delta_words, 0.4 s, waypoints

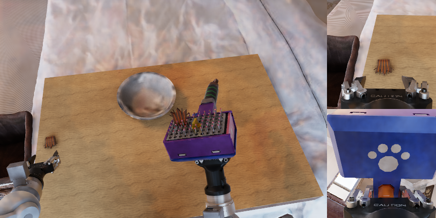R 115 611 342, -16 -49 86, 91 -42 -7, 42. L -411 856 349, -18 62 76, 97 1 22, 73. Camera 977, 0 85 53, 100 0 0

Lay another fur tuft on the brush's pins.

R right 0 tipaway 0 close 13 L left 9 down 32 away 42 tipaway 1 close 16
